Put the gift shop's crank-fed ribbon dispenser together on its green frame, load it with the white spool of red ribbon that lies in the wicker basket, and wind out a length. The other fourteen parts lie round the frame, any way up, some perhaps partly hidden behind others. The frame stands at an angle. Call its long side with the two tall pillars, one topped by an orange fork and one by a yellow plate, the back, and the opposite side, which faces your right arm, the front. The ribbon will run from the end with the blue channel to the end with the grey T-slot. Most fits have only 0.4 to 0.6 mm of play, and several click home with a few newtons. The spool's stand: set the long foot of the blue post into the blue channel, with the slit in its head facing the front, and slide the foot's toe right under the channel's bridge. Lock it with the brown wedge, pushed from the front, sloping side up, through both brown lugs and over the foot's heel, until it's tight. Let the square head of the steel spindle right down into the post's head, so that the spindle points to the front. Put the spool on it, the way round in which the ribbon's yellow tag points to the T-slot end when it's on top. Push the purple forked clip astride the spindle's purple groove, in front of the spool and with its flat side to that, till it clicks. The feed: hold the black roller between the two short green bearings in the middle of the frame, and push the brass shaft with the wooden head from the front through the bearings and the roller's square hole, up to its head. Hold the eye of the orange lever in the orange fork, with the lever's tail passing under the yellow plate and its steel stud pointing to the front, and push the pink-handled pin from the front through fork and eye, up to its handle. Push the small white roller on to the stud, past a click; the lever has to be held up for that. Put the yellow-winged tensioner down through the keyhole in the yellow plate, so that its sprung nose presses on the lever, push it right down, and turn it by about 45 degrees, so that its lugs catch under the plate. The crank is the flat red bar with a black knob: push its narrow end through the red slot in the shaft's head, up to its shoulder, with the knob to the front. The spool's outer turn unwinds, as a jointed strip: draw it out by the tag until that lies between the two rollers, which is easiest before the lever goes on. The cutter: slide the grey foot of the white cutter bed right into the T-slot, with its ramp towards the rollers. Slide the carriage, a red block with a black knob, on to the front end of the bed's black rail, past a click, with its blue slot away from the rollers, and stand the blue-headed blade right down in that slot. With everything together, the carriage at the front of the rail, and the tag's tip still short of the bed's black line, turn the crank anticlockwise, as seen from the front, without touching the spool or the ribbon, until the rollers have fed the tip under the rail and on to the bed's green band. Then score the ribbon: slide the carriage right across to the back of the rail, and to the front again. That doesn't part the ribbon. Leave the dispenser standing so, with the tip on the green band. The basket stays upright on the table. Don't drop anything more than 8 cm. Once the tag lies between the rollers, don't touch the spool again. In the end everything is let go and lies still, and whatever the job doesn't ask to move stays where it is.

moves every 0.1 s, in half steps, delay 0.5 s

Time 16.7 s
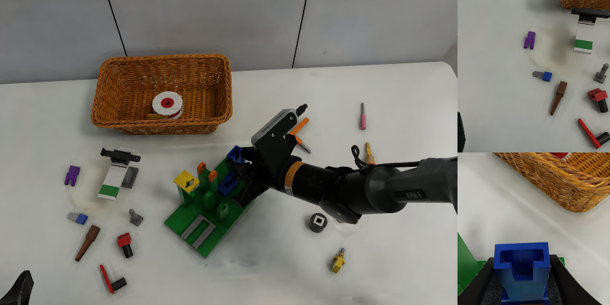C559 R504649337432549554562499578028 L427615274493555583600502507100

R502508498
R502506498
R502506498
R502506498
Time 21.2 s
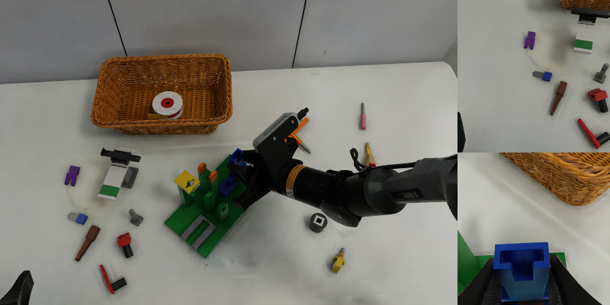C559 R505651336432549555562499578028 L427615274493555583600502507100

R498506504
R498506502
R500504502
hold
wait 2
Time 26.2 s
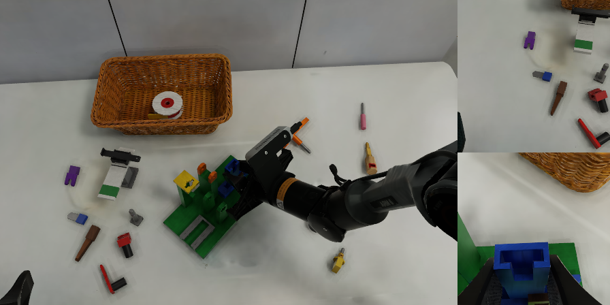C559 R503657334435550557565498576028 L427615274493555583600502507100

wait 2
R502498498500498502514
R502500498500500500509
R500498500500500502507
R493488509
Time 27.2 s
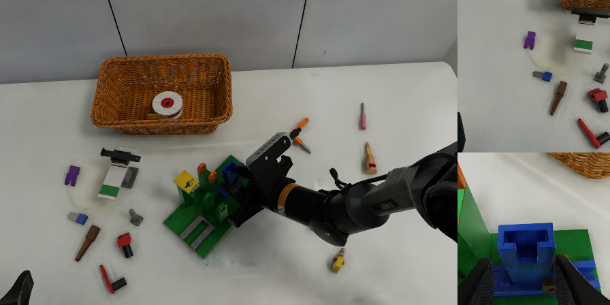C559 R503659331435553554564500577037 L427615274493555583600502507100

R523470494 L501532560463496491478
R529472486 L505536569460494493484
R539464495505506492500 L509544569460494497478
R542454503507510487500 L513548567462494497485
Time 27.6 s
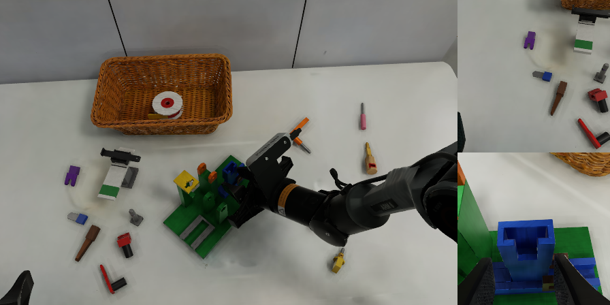C559 R503659331435553554564500577037 L427615274493556582600502507097

R534464505505508486500 L510532549476494500492
R542460503503510486500 L509530541480496502485
R550454498501512484500 L515538537480498502485
R558446497503514482500 L517542539478498504492
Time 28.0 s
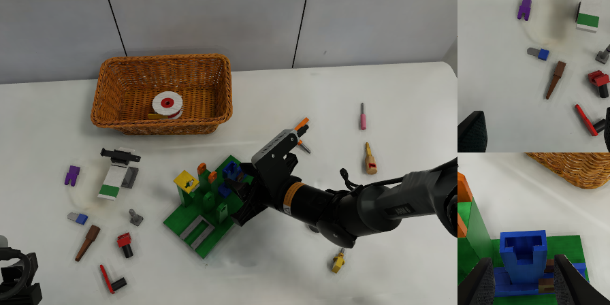C559 R505654330434550556565500576037 L427622282495575566600499509068

R560446483499510482500 L519550542478500504485
R557446468493506483500 L519556544477500506485
R549454462491504485500 L519554542481500507492
R538458447489496489500 L521558540483500507485
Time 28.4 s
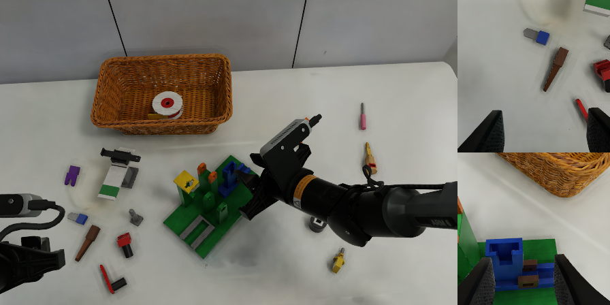C559 R510645331439551561568493573037 L429630289493586551599501512047

R527458438488490495500 L521560540483500507485
R517460435488486499500 L519560536486500505492
R510472453492488499500 L514542527492502503500
R503478458492488501500 L512532527496502502486
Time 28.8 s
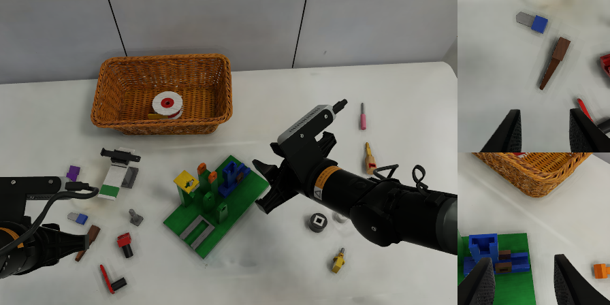C559 R519635329447555565570486570037 L432640294490593536599506512029

R499478462494488504500 L510528527498502502486
R495476461496486506500 L508528527
R495478467498488506500 L508524525
R496482474498490504500 L506520521500500500500
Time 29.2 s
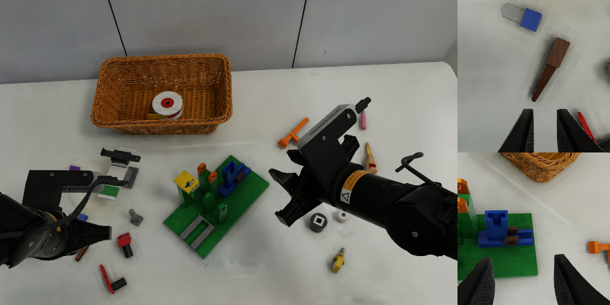C559 R524628320446559560567488573037 L434650298486596525599512511014

R498486478498492502500 L505516518
R500488478498492502500 L505514516
R500486480498494502500 L505514516
R498486480498494502500 L503514516
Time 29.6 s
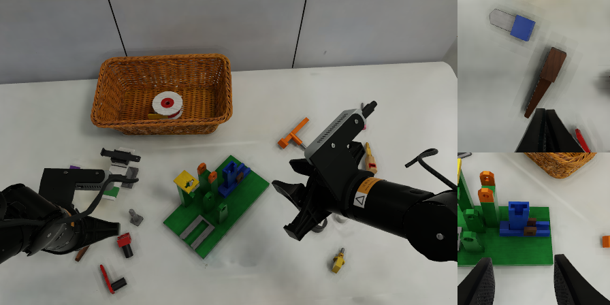C559 R523625314442560554563491577037 L435656301485596522599513510000

R497488482498494504500 L503512516500500500500
R497490488 L501508512
R497492492 L501502510
R498494496 L501500508
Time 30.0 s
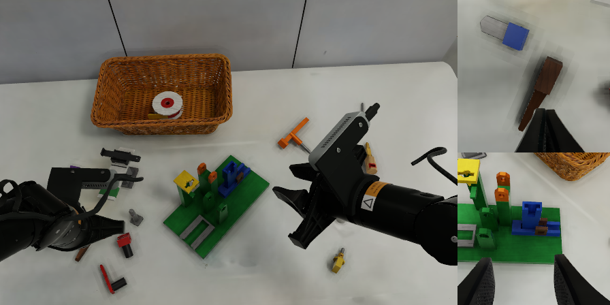C559 R523623311439560552560492580037 L436659303485597521599513510000

R500496496 L501500508
R500496496 L502500506
R498496496 L502500506
L500500506
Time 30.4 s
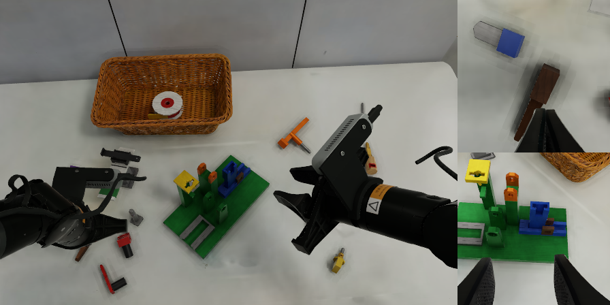C559 R523622309437560550558493581037 L436661304485597521599513510000

L500500504
hold
hold
hold
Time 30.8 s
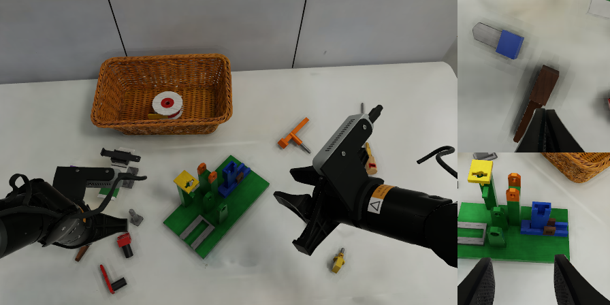C559 R523621308436559549557494582037 L436661304485597521599513510000

hold
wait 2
L498504502
L498510504
L496512506
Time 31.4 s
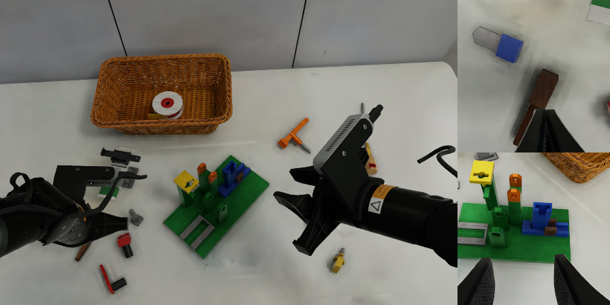C559 R523621308436559549557494582037 L436661305485597521599513510000

L496514506
L496514506
L498514504
L498516504
L496516504
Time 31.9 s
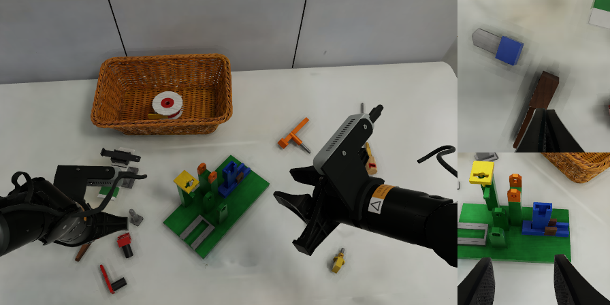C559 R523621308436559549558494582037 L436661306485597521599513510000

L496516504
L498514502
L498514500
L498514498
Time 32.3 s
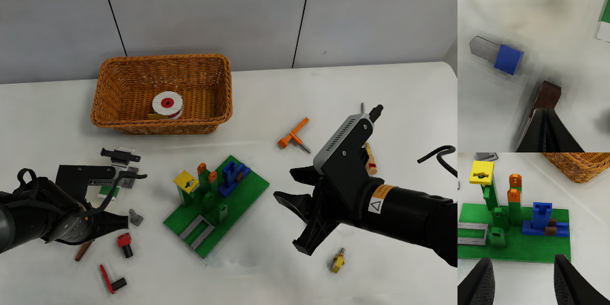C559 R523621308436559549558494582037 L436664307485596522599513510000

L498514496
L498516494
L497516492
L497514490
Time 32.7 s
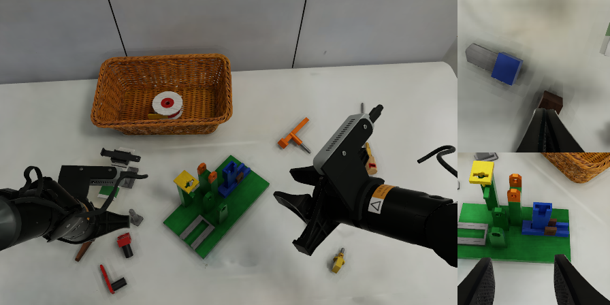C559 R523621308436559549558494582037 L436666308485596522599513510000

L497508490
L497506488
L497506488
L497506488
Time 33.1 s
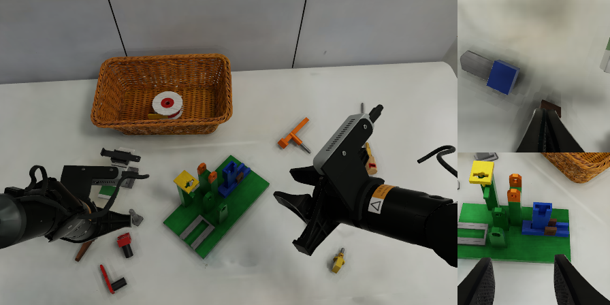C559 R523621308436559549558494582037 L436668309485596523599513510000

L497506488
L500500500500500500500
hold
L500498500
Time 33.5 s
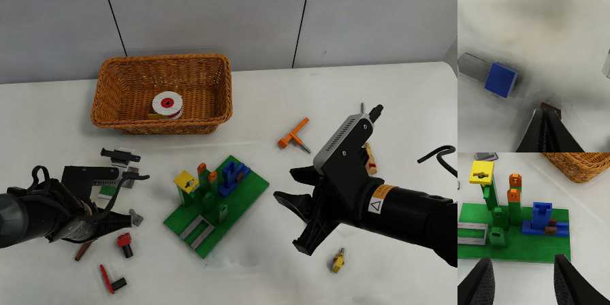C559 R523621308436559549558494582037 L436668309486596523599512510000

L500496498
L500494498
L498496498
hold
L498500498
L501500490
L503500482
L502500480
L502500480
L501500486
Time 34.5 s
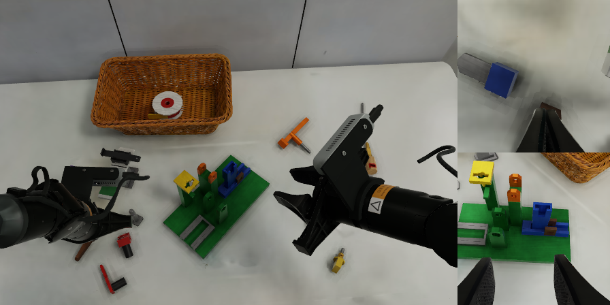C559 R523621308436559549558494582037 L436668309486596523599512510000

L501500490
L498496494
L496492494
L494478494
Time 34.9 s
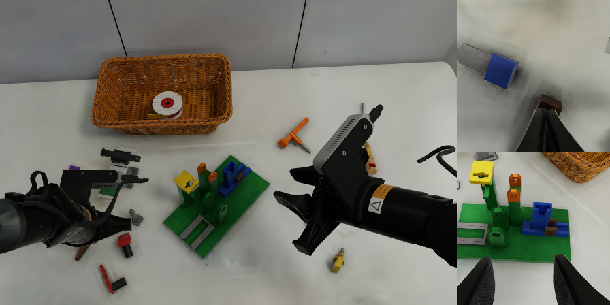C559 R523621308436559549558494582037 L436668308486596523599512511000

L494464494498500502500
L501440492
L509424489
L512438497
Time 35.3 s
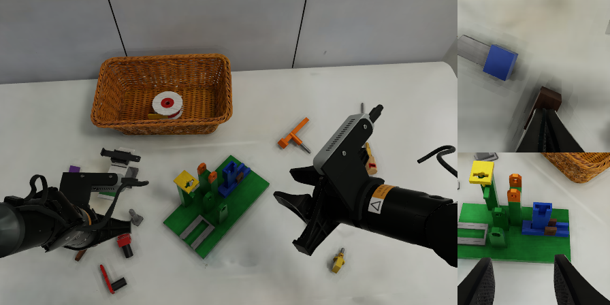C559 R523621308436559549558494582037 L436668306486596523599512511000

L510464501
L506482504
L505486510
L505486512
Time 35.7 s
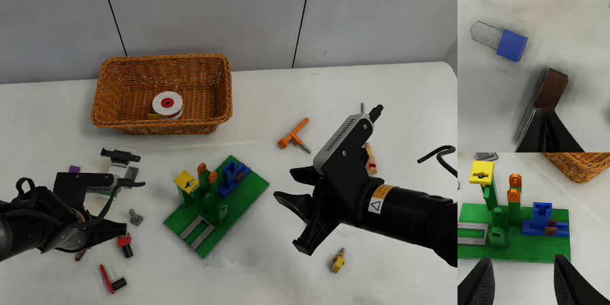C559 R523621308436559549558494582037 L435663304485596522599513510000

L505486512
L505490508
L504494504
hold
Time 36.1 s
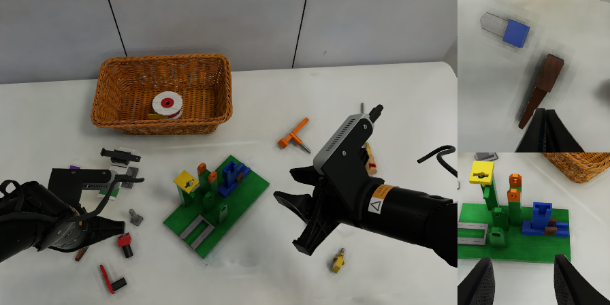C559 R523621308436559549558494582037 L436659302484597521598514511000

hold
hold
hold
L500504504
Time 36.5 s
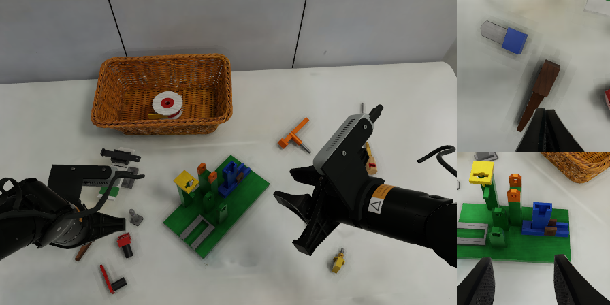C559 R523621308436559549558494582037 L436657304485596522599513510000

L499510508
L499514512500502500500
L497518512
L499518516
L499512514
L499508512
L499506508
L499504508
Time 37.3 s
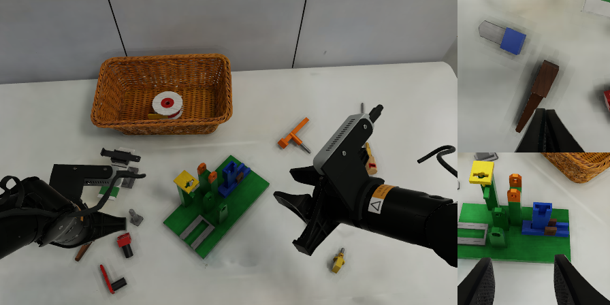C559 R523621308436559549558494582037 L437658304485597521599513510000

L499504508
L498504506
L500504506
L500502504
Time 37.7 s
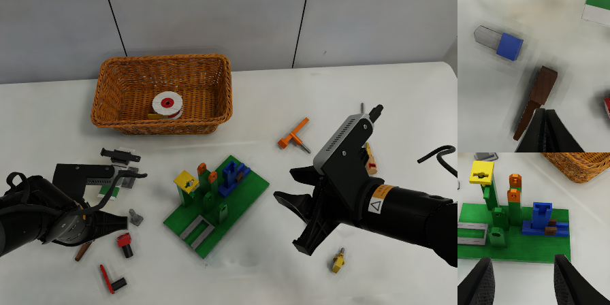C559 R523621308436559549558494582037 L437659305485597521599513510000

hold
hold
hold
L498506502
